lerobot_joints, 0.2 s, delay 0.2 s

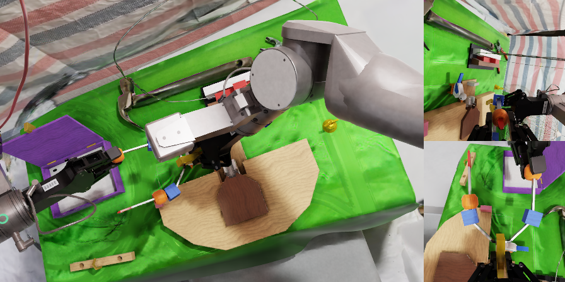R joints 47 25 -86 -61 23 0 43, 387 25 137, -7 69 -72, 99 11 0, 11. L joints -18 48 44 -77 -113 46 -7, 418 145 196, 30 -82 -50, 16 -47 87, 22. Camera 278 -105 713, 21 16 -96, -29 -93 -22
{"right_j1.pos": 47.4, "right_j2.pos": 25.3, "right_j3.pos": -85.6, "right_j4.pos": -61.4, "right_j5.pos": 23.4, "right_j6.pos": 0.3, "right_j7.pos": 43.3, "right_grip.pos": 16, "left_j1.pos": -18.2, "left_j2.pos": 47.5, "left_j3.pos": 44.4, "left_j4.pos": -77.0, "left_j5.pos": -112.9, "left_j6.pos": 46.0, "left_j7.pos": -6.6, "left_grip.pos": 32}

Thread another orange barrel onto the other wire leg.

{"right_j1.pos": 47.4, "right_j2.pos": 25.3, "right_j3.pos": -85.6, "right_j4.pos": -61.4, "right_j5.pos": 23.4, "right_j6.pos": 0.3, "right_j7.pos": 43.3, "right_grip.pos": 0, "left_j1.pos": -18.4, "left_j2.pos": 47.3, "left_j3.pos": 44.5, "left_j4.pos": -76.8, "left_j5.pos": -112.8, "left_j6.pos": 46.0, "left_j7.pos": -6.4, "left_grip.pos": 54}
